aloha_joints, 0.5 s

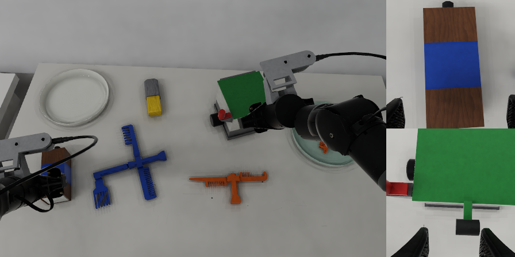R joints 22 105 -83 2 42 -2, 439 -86 156, 46 20 -86, 38 -92 -1, 39. L joints 6 75 -33 -2 21 -4, 285 356 90, 48 7 -88, 24 -97 5, 76. Camera 89 31 688, 50 4 -86, 7 -100 0
[0.111, 1.307, -0.568, -0.038, 0.359, -0.078, 0.81, 0.386, 1.825, -1.445, 0.031, 0.726, -0.039, 0.42]

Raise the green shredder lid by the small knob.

[0.111, 1.307, -0.568, -0.038, 0.359, -0.078, 0.81, 0.365, 1.859, -1.434, 0.020, 0.714, -0.031, 0.43]
